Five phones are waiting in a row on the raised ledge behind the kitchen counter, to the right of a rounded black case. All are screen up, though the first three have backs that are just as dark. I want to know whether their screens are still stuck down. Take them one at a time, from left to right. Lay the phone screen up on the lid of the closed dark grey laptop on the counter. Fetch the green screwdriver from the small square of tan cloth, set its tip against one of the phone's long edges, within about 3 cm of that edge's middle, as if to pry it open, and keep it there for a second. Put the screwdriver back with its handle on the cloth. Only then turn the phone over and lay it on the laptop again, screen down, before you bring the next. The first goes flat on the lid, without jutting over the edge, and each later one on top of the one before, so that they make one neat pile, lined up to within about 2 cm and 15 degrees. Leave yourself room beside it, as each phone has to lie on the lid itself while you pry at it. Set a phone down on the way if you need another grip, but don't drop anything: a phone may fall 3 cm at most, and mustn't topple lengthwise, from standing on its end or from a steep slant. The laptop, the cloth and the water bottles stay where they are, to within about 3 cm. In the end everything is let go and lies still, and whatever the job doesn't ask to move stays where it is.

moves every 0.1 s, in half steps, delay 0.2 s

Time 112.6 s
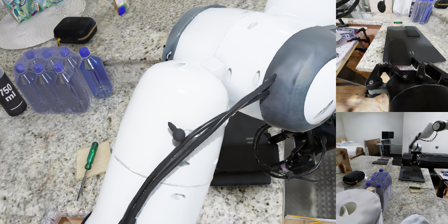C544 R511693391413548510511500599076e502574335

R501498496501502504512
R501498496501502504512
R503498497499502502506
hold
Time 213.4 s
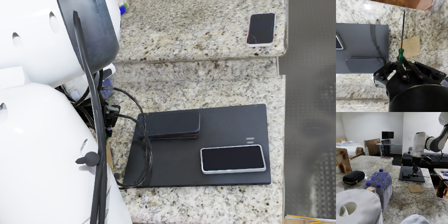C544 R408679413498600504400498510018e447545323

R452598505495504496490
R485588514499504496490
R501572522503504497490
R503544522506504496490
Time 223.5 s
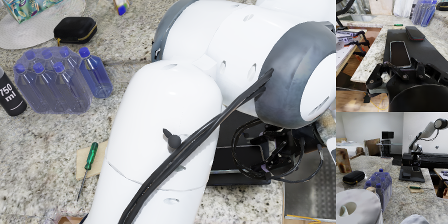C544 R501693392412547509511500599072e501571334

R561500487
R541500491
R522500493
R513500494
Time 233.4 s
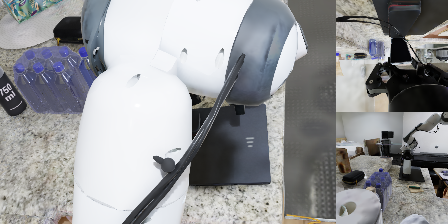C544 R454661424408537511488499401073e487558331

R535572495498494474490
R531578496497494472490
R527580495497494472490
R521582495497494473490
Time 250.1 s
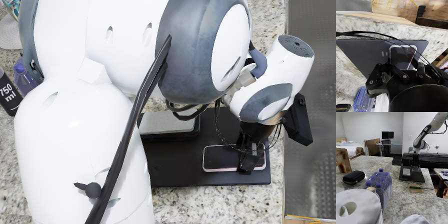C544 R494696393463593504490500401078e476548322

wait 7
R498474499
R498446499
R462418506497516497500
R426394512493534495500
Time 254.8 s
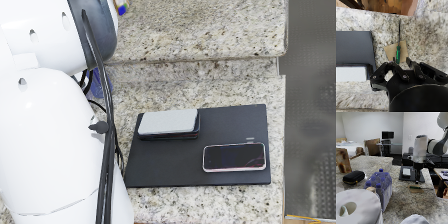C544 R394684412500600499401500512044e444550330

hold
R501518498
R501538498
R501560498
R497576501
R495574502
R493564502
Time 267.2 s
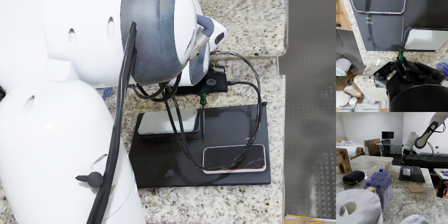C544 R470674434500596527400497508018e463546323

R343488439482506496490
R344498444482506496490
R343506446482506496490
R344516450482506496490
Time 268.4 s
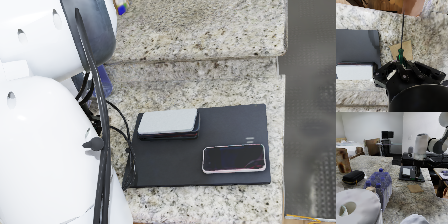C544 R399683410498600502400498509018e446547326

R497572528501506496490
R500544530503504497490
R497522527505504498490
R496506524506504496490
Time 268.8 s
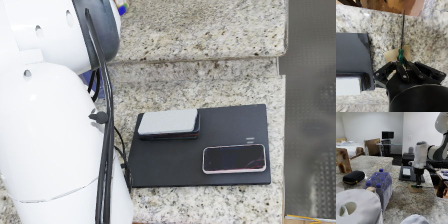C544 R394696408498600497401498510018e443553335

R497500522506502496490
R497500520506502496490
R497502520506502496490
R499502516503502497490
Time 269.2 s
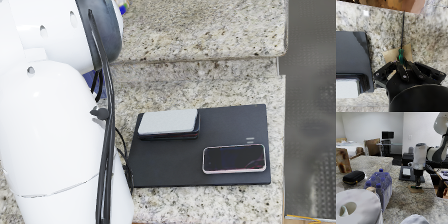C544 R394697409498600498401498510018e443555337

R498504512
R498504506
hold
hold
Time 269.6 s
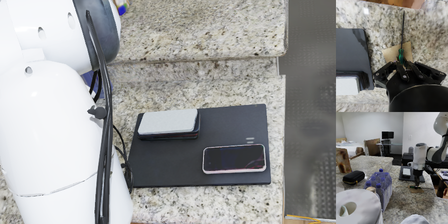C544 R394697412499600500401499511018e442555337

hold
hold
R501498498500500500521
R501498498500500500521
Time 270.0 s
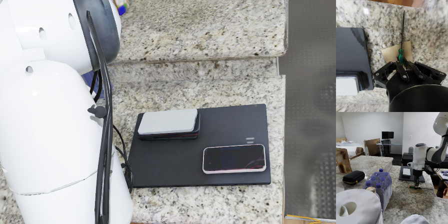C544 R394697412499600500401499511018e442555338

R501498498500500500521
R501498498500500500513
hold
hold
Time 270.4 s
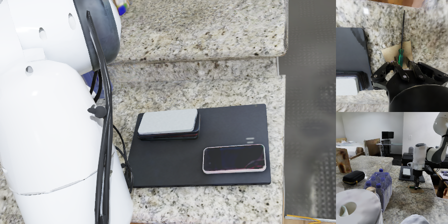C544 R394697412499600500401499511037e442555338

hold
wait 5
R501470498500500500540
R501442498500500500540
R533406490494512506540
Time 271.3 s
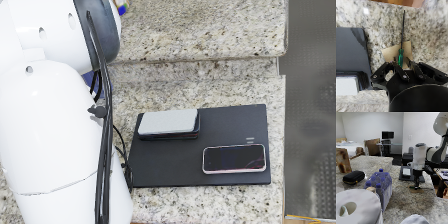C544 R394697412499600500401499511040e443555337

R566380481487522514536
R616394470478536526527
R658418459474546533518
R678448450470552538509
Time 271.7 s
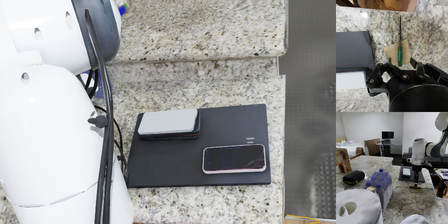C544 R399684413494600495403495522078e446550331

R680464444469556542500
R671474445469556542500
R666476449468556544500
R662482454470558545500
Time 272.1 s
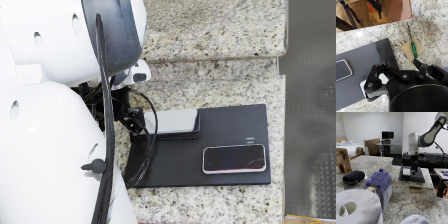C544 R424678408475596485413485548087e454545323

R659486462472560545500
R657494468472560545500
R657502476471560547500
R656516484470560549500
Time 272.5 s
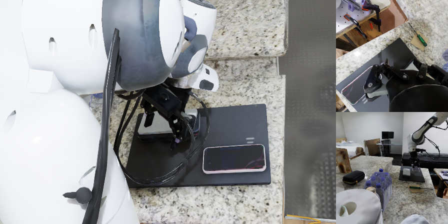C544 R454676399449584482440481578087e465545321

R658528491472560550500
R661538494472562550500
R664544497470562549500
R654542502472558545500
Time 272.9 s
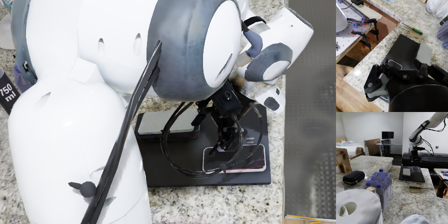C544 R476677393431571488467484593087e477549323

R644540505473554541500
R612532511479542535500
R587524517484534528500
R552514522490520518500
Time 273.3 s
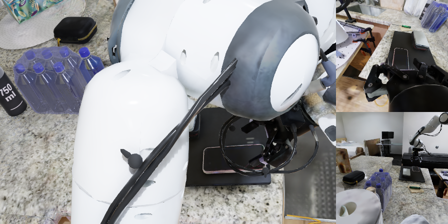C544 R499682388416555501498494600087e493560328

R525506526494512511500
R509500524498506506500
R503498522501504504500
R502498518501504504500
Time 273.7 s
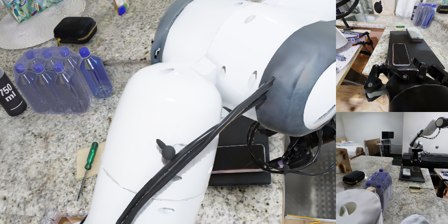C544 R507685388413549507508500600087e501567329

R503498516501504504500
R504502512501504504500
R504504508
R503504503
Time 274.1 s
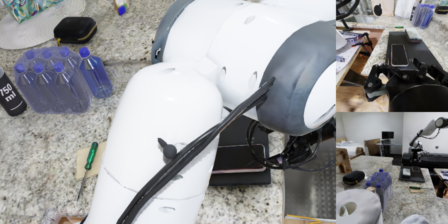C544 R507684390412548508509501600087e501568330

hold
hold
hold
R501496498
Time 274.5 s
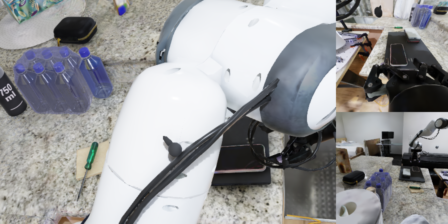C544 R507685391412547508509501600087e502569331

hold
hold
hold
hold
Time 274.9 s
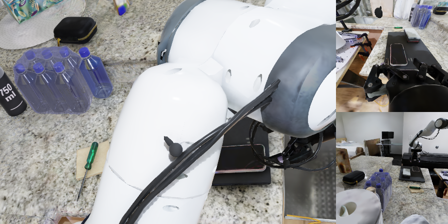C544 R508685391412546508510501600087e502569331

R483520500
R465542503
R454554503
R450564504
R461552503
R476536502
R489522502504498495500
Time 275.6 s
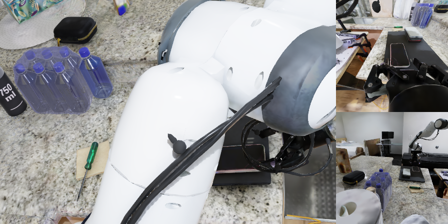C544 R503689391411545508510502599087e502570332

R496514501506498496500
R497512501506498496500
R497512501504498495500
R496510501
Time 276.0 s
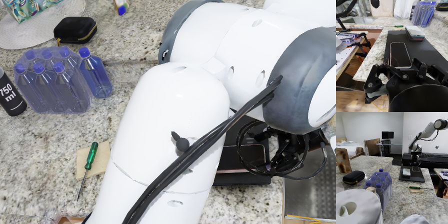C544 R501692391411545508510502600087e502571333

R494508500
R494504498
hold
hold
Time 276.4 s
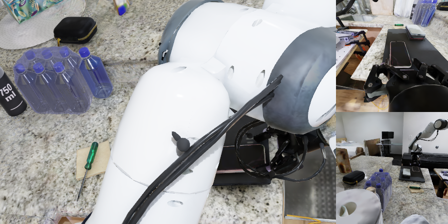C544 R501693392412546508509500600087e502571333

hold
hold
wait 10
R501500498500500500460
R501500498500500500460
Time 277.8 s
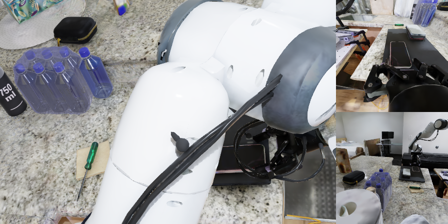C544 R501693392412547508509500600087e502571333

R501500498500500500460
R501500498500500500460
R501500498500500500460
R501500498500500500460
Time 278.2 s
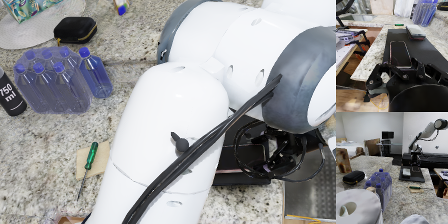C544 R501693392412547508509500600075e502571333

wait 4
R525498496
R549496492500504500490
R567498491
R575498492
R556498498
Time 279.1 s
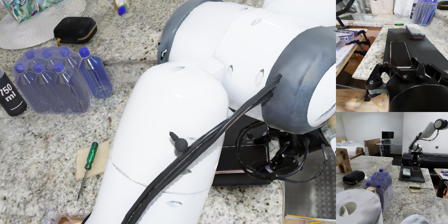C544 R503693391413548509510500599075e502571333

R532500505502500507490
R514502509501498509490
R505502510501498509490
R502500511501498509514
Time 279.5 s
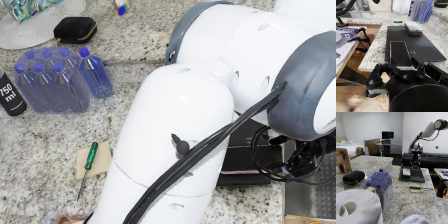C544 R511693389414550511513500599075e504572331

R503500510502498507513
R505500510500498506513
R507502509501500503507
R506504506
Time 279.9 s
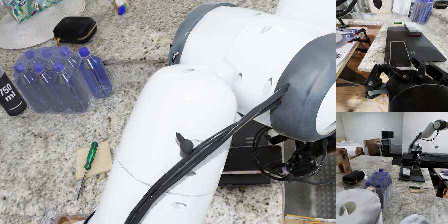C544 R511692389412547510511500599088e505573332

R503504503
hold
hold
hold
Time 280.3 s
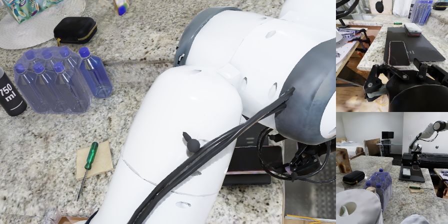C544 R512693390412547510511500599088e506575332

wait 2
R500516500
R500532500
R500532500
R502528501
